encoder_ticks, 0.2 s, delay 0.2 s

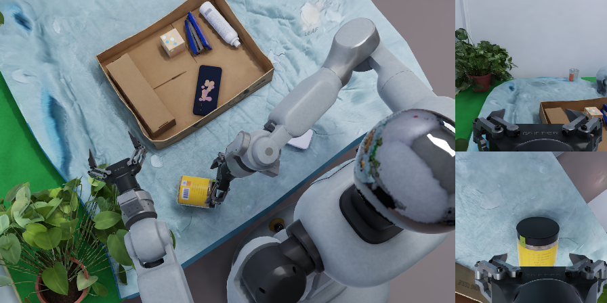R joints -2 80 -68 111 -57 28 -63, 287 184 94, 16 42 -89, -73 66 18, 102. L joints 109 -44 -57 -129 -54 19 -6, 485 341 276, 96 -14 -25, -14 -99 1, 102. Camera 7 307 1443, 24 -16 -96, -56 -83 0
2027,2960,1272,3311,1397,2366,1334,102,3284,1549,1396,583,1437,2267,1977,102

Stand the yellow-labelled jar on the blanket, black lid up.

2018,2964,1264,3300,1381,2363,1342,102,3284,1549,1396,583,1437,2267,1977,102
